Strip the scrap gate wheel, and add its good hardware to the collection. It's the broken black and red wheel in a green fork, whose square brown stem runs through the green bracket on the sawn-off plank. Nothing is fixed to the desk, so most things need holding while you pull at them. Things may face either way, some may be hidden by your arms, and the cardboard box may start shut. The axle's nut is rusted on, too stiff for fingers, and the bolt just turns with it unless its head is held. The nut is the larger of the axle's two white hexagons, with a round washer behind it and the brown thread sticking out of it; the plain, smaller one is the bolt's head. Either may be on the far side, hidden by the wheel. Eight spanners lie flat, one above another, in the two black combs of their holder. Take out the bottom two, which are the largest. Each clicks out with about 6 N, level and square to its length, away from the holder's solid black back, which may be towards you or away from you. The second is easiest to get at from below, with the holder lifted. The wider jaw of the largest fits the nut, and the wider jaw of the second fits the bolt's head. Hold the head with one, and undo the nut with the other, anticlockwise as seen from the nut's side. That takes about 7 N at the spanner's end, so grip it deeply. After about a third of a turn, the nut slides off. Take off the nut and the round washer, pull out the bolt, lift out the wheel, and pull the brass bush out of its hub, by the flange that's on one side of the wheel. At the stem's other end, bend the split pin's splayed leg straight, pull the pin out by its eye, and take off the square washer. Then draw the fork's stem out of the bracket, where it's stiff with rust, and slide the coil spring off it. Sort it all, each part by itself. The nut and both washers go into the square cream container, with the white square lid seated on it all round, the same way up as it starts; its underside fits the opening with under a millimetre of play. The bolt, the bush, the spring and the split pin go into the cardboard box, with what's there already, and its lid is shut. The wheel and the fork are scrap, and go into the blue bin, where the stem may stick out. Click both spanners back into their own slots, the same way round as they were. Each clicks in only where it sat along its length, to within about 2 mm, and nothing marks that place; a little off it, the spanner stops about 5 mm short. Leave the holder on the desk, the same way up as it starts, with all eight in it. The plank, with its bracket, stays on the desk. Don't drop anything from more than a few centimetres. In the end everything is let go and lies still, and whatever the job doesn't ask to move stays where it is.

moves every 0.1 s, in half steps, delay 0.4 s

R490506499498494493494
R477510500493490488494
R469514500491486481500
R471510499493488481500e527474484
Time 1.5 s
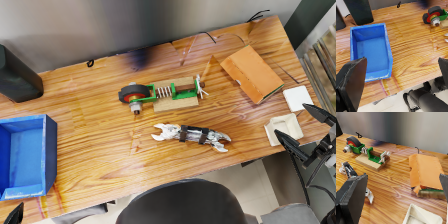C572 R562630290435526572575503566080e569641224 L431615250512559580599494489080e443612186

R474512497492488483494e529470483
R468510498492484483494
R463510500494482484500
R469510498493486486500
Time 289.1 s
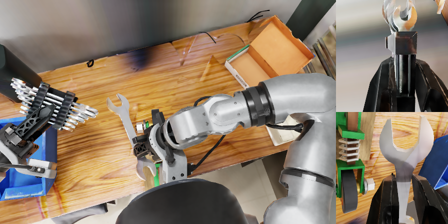C572 R487644273446584493423447466017e556596286 L449620291564506577482598508019e429604219

R509474488494490523490
R511470489493490527490
R518468496492494531490
R508474492494494523490
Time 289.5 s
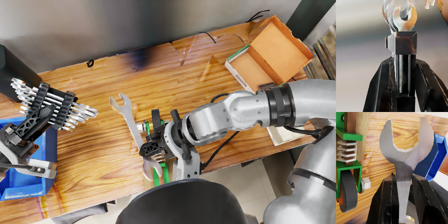C572 R490640272435575488432435466017e564596283 L449620291564506577482598508019e429604219

R510474494494492523490
R514472495491494527490
R519468497490494530490
R512474495494494523490
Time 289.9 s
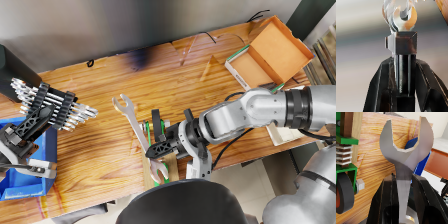C572 R493637270426565482443425466017e571596279 L449620291564506577482598508019e429604219

R512472495494494523490
R514472495491494527490
R521470497490494530490
R513474497492494523490
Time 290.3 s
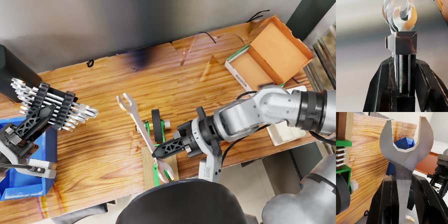C572 R496634270419553476455417468017e575596276 L449620291564506577482598508019e429604219

R515472498494494523490
R515470498491494527490
R521468497490496530490
R515474500492496523490
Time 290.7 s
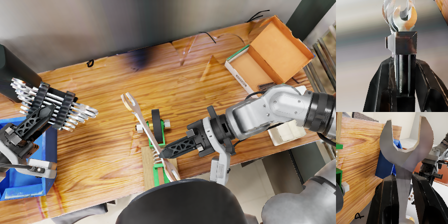C572 R499630269413541471468410470017e578596273 L449620291564506577482598508019e429604219

R515472500494496523490
R517470498491494527490
R521468497489494532490
R516474500492496523490
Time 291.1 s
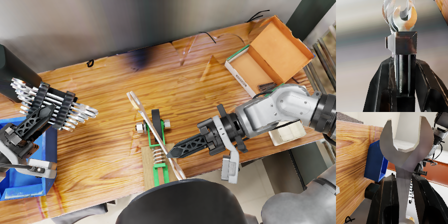C572 R502627268410527467481405474017e579596271 L449620291564506577482598508019e429604219

R512478501495498519490
R510480501493500517490
R506484502494500513490 L511502497500506500490
R503488505498502508490 L522506494500510500490
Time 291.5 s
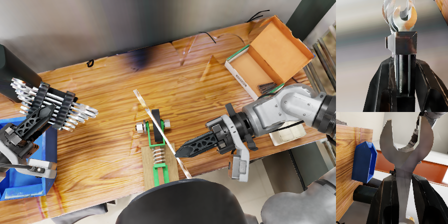C572 R505623268408513463495403478017e580596269 L449620291564506577482598508019e429604219

R499490504 L534510490500514500490
R499490502 L536510489501516498490
R499490504 L536510489501516498490
R499492504 L536512489499516498490
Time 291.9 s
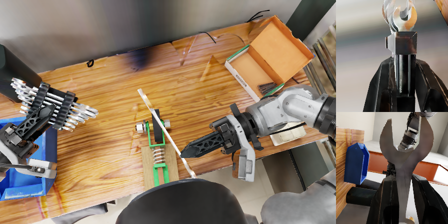C572 R507622267408506461502402481017e581597269 L450620291565506576482598508019e429604219

R497492503 L539510488501516498490
R497492503 L540510488501516498490
R497492503 L538510489500516500490
R497492503 L536510489499516498490
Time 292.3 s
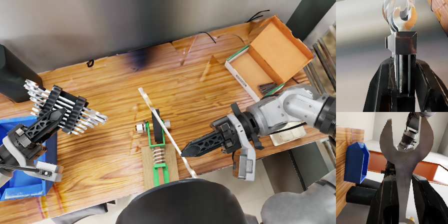C572 R507622267408506461501402480017e581596269 L455621289570506571482598509019e429605219

R499492504 L536510489498516499490
R499492504 L539512488498516499490
R499492502 L540514488498518499490
R498494501 L540514488498518499490
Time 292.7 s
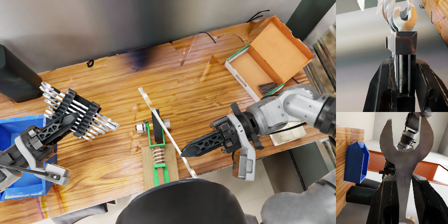C572 R507622267408506462502402480017e581596269 L460622288576505565484598511019e429606220

R498494501 L540514488498518499490
R498494501 L539514488498516499490
R499494502 L539514488498516499490
R499496502 L539512486500516500490
